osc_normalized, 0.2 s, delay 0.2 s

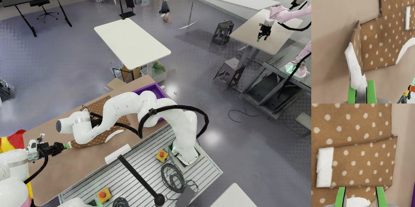R 427 18 98, 13 -62 -78, 1 -78 62, 35. L 419 313 77, 0 -79 -62, 0 -62 79, 12. Camera -212 -10 1081, 47 -33 -82, -57 -82 0

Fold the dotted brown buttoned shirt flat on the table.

[0.050, -0.203, 0.055, 0.185, 0.010, -0.003, 0.21, -0.004, -0.068, 0.112, 0.130, 0.051, -0.038, 0.99]
